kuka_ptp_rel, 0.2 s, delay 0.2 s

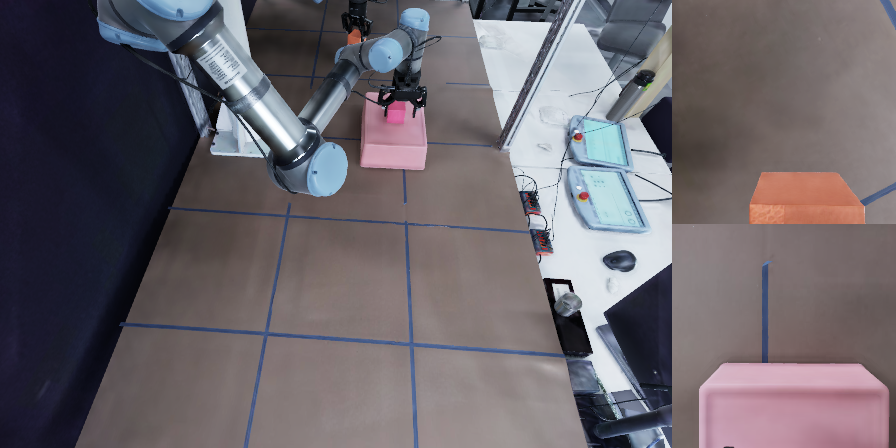R joints 45 -42 92 -106 119 145, 554 -123 216, 0 0 -100, -100 1 0, 87. L joints -48 -87 -117 -101 -121 -114, 396 460 146, 0 0 -100, 88 -47 0, 58. Camera 412 -1133 1017, -4 58 -82, 100 7 0

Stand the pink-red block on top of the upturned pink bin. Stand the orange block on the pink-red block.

R: PTP_REL {A1 1.56, A2 -3.89, A3 4.53, A4 -1.48, A5 0.81, A6 -1.57}
R: GRIP(87.4)
L: GRIP(17.2)
